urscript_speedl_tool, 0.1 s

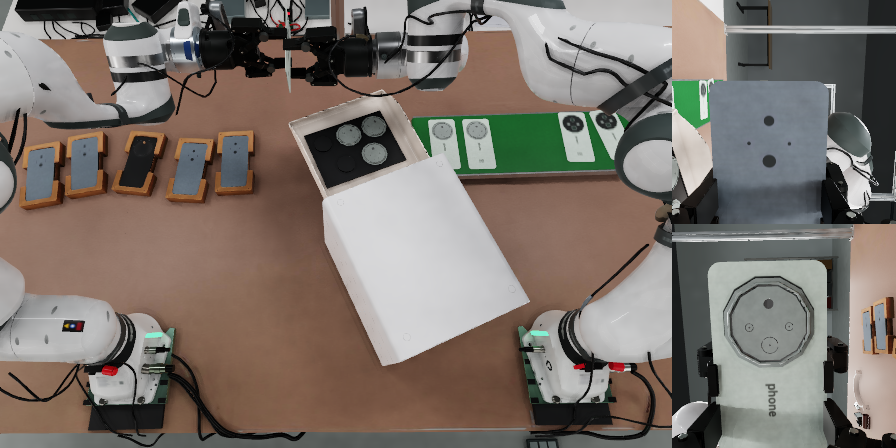R -110 647 599, -100 0 -2, 0 100 0, 73. L -112 647 628, 100 0 2, 0 -100 0, 73. Camera 1047, -2 94 35, 100 2 0

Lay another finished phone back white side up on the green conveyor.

speedl(in_tool([0.000, 0.000, 0.000, 0.00, 0.00, 0.00]), a=5) # right
rq_move(69) # right
speedl(in_tool([0.010, -0.002, 0.004, 0.00, 0.00, 0.00]), a=5) # left
rq_move(77) # left
